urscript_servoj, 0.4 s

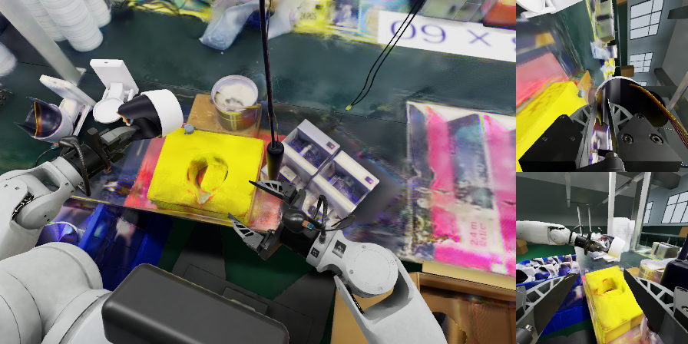R joints -95 -36 63 -136 36 16 30, 255 59 269, 18 97 -19, 98 -19 -1, 82. L joints 153 -59 -135 -124 -135 27 5, 326 381 214, 92 -23 -31, 28 -15 95, 16. Camera 115 -32 818, 35 14 -93, 38 -92 0
servoj([-1.6616, -0.6309, 1.0984, -2.3725, 0.6273, 0.2725, 0.5314]) # right
rq_move(0) # right
servoj([2.6672, -1.0279, -2.3525, -2.1654, -2.3482, 0.4632, 0.0862]) # left
rq_move(205) # left

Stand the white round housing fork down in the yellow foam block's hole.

servoj([-1.5763, -0.7278, 1.0113, -2.3612, 0.5785, 0.3552, 0.5150]) # right
servoj([2.6589, -1.0891, -2.2958, -2.1931, -2.3335, 0.4378, 0.0360]) # left
rq_move(255) # left
